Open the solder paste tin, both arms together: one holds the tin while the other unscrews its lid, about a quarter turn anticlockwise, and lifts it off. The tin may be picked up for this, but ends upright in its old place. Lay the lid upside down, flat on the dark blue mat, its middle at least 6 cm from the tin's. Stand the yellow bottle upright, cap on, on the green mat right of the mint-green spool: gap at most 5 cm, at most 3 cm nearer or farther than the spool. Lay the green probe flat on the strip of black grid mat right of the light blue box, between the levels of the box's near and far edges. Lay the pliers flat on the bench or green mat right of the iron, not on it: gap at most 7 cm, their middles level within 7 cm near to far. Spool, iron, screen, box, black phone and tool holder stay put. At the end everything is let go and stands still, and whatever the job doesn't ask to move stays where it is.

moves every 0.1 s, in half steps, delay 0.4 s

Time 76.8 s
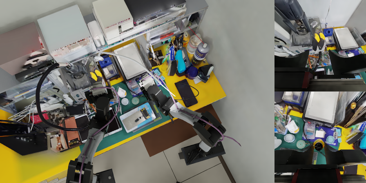C575 R512849353457558569581491558036 L449822346473530591596500528076

R496478498502498505490 L499508497
R496478498 L499508497
R496476500502500505490 L499508497
R496476500502500505490 L499508497
R494476499501498507490 L499510497
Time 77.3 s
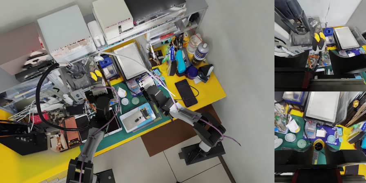C575 R512850352457559569581492558036 L449823346473531591596500528076

R494476499501498507490 L500510496
R494476499502498505490 L500512496
R495476502502500505490 L500512496
R495476502502500505490 L498512495
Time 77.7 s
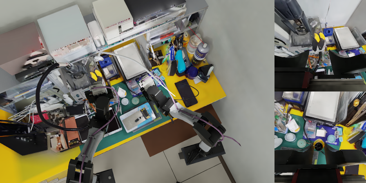C575 R512850352457559568581492558036 L449822347474530592596500527076

R494476499502498505490 L498512495
R494476499502498505490 L498512495
R494476499502498505490 L500512496
R494476499502498505490 L498512495
R494476499502498505490 L500510496
R494476499502498505490 L500510496
R493476501502498505490 L500510496
R495474502504500506490 L500510496
R494476504504500506490 L500510496
R494478504502500505490 L500510496
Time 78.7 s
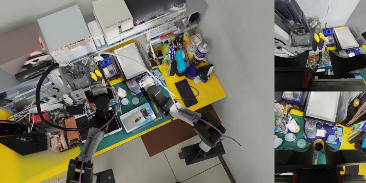C575 R512850352457559568581492558036 L449823347474530592596501527076

R495480502 L500510496
R494480504 L500508496
R494480504504500506490 L499506497
R494480504504500506490
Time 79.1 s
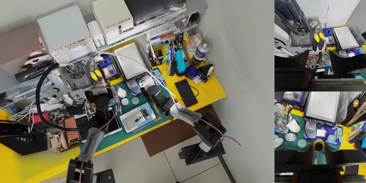C575 R512849352456559568581493558036 L449823347474530592596501527076

R494480504
R494480504
R497490507 L493504510500504500492
R498500510 L486510522500506500492
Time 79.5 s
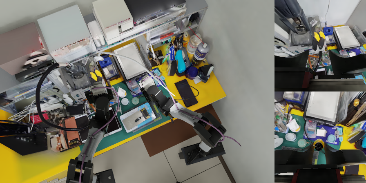C575 R512850352456559568581493558036 L449824346474531591596501527076

R500512509 L484516526498506499491
R508528506 L489518526498506499500
R510538502 L498510525503506499500
R508544501 L500506526
R509544500496500494490 L501506522
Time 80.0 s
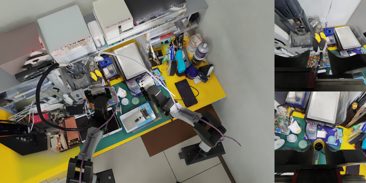C575 R511848353455556569581494558036 L447825348475531592597501526068

R509542500496500494490 L500508520
R509530495 L500498515
R512524488 L502492512
R513518484 L502486510
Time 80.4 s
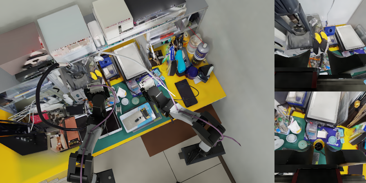C575 R511851352454555569581495558036 L445829351477532592597501524065

R511512481 L502486510
R512510477 L502486510
R513510475 L502486510
R512510477 L500486509
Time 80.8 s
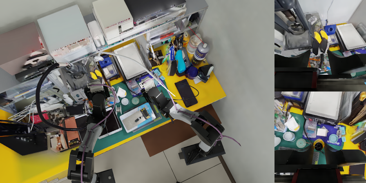C575 R512854351454557569581494559036 L445831352477532592597501524065

R512510477 L502486510
R512508481 L500486509
R511508485 L500486509
R510508491 L502488510
